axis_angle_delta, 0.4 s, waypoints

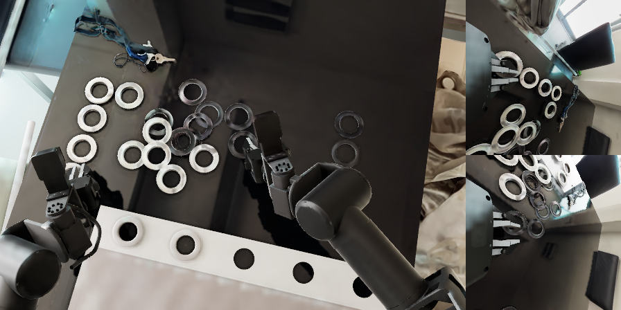R 465 10 32, 58 33 -75, 50 -87 0, 30. L 313 368 37, 59 32 -74, 48 -88 0, 13. Camera 185 3 968, 25 6 -97, 22 -98 0

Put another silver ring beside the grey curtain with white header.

right position: 1.5 0.7 -1.5; rotation: -0.16 -0.75 -0.64 0.2; gripper: 0.0
left position: 0.0 -0.1 -1.0; rotation: -0.60 0.68 -0.42 0.5; gripper: 2.5
